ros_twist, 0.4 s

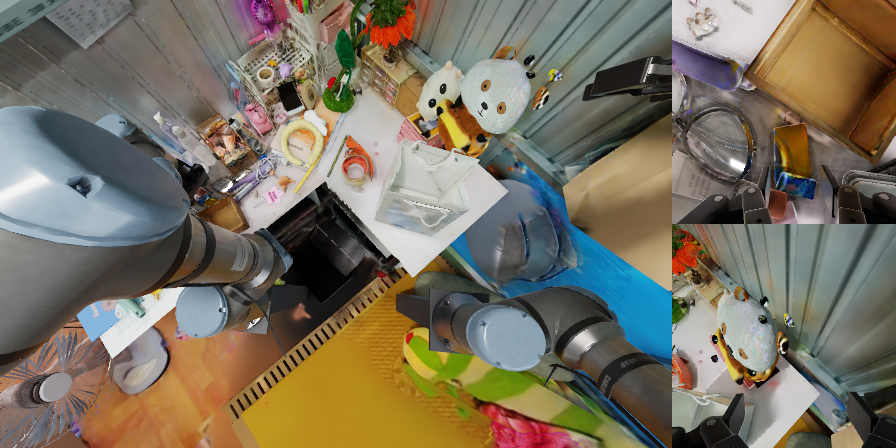R 371 -366 403, 48 1 -88, 0 -100 0, 87. L 303 477 2, -11 -5 -99, -94 33 8, 47. Camera 75 -2 735, 23 7 -97, 8 -100 -6

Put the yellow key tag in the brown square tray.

right_twist: {linear: {x: 0.000, y: 0.000, z: 0.000}, angular: {x: 0.00, y: 0.00, z: 0.00}}
right_gripper: {position: 0.087}
left_twist: {linear: {x: -0.001, y: 0.000, z: -0.007}, angular: {x: 0.00, y: 0.00, z: 0.00}}
left_gripper: {position: 0.006}
